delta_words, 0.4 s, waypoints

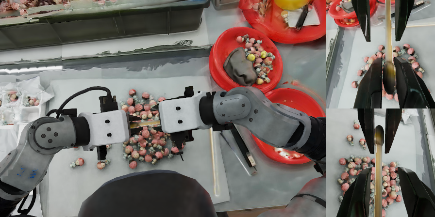R -11 513 140, -79 61 4, -14 -25 96, 29. L -50 517 128, 77 59 25, 12 25 -96, 12. Camera 675, 0 95 30, 100 0 0

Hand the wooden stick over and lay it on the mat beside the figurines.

R right 8 up 12 cw 1 open 1 L left 8 down 1 away 3 ccw 1 close 12
